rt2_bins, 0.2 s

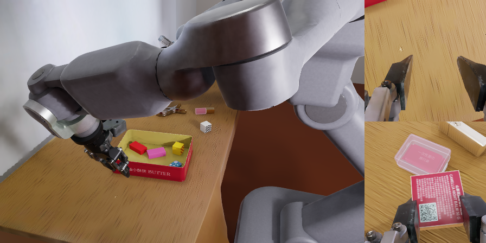R 610 -249 67, 52 37 -77, 58 -81 1, 37. L 436 342 137, -11 -41 -91, -97 26 0, 45. Camera 121 877 643, 24 -83 -51, -96 -28 0

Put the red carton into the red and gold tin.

0 115 174 138 128 128 136 163 128 128 128 128 128 128 126
